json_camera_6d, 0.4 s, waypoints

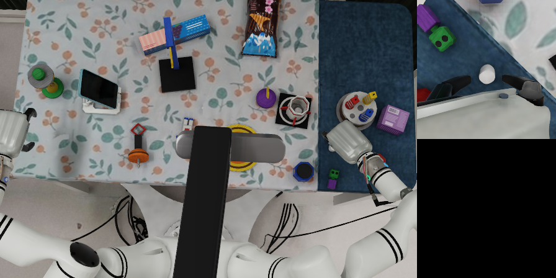R 359 22 1445, 1 19 98, -64 -75 15, 41, tips -3 71 130, -2 133 137, -12 91 82, -30 90 78, -49 95 76. L -448 -25 1294, 30 -3 95, 11 -99 -7, 63, tips 16 56 135, 17 137 142, 22 87 83, 39 88 76, 57 95 71. Camera 1449, 0 -20 -98
{"right": {"position": [0.359, 0.022, 1.445], "rotation": [-0.765, 0.633, -0.116, -0.644, -0.751, 0.146], "gripper": 0.041, "thumb": [-0.003, 0.071, 0.130], "index": [-0.002, 0.133, 0.137], "middle": [-0.012, 0.091, 0.082], "ring": [-0.030, 0.090, 0.078], "little": [-0.049, 0.095, 0.076]}, "left": {"position": [-0.448, -0.025, 1.294], "rotation": [-0.947, -0.129, 0.293, 0.114, -0.991, -0.068], "gripper": 0.063, "thumb": [0.016, 0.056, 0.135], "index": [0.017, 0.137, 0.142], "middle": [0.022, 0.087, 0.083], "ring": [0.039, 0.088, 0.076], "little": [0.057, 0.095, 0.071]}}

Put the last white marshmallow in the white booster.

{"right": {"position": [0.360, 0.024, 1.457], "rotation": [-0.768, 0.630, -0.119, -0.641, -0.754, 0.145], "gripper": 0.038, "thumb": [-0.003, 0.071, 0.130], "index": [-0.002, 0.133, 0.137], "middle": [-0.012, 0.091, 0.082], "ring": [-0.030, 0.090, 0.078], "little": [-0.049, 0.095, 0.076]}, "left": {"position": [-0.448, -0.025, 1.294], "rotation": [-0.948, -0.128, 0.293, 0.113, -0.991, -0.067], "gripper": 0.068, "thumb": [0.016, 0.056, 0.135], "index": [0.017, 0.136, 0.142], "middle": [0.022, 0.087, 0.083], "ring": [0.039, 0.088, 0.076], "little": [0.057, 0.095, 0.071]}}
